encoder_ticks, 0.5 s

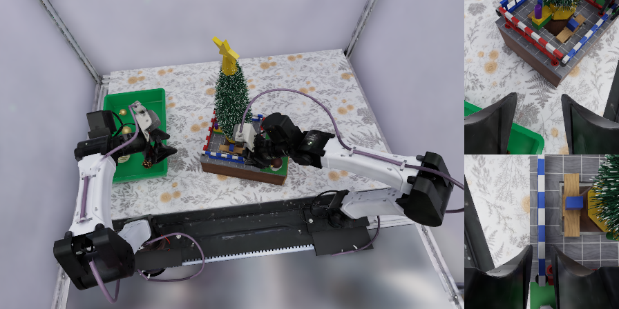R joints 49 69 47 -19 -16 -18, 191 -27 146, 27 72 -63, 95 -30 7, 23. L joints 8 62 52 -48 63 54, 244 204 206, 37 -85 -38, -92 -40 1, 53. Camera -167 44 881, 46 -3 -89, -11 -99 -2
2606,2833,2586,1826,1871,1844,23,2137,2755,2640,1507,2767,2659,53

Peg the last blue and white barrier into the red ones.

2576,2758,2626,1692,1856,1829,23,2137,2755,2640,1507,2767,2659,54
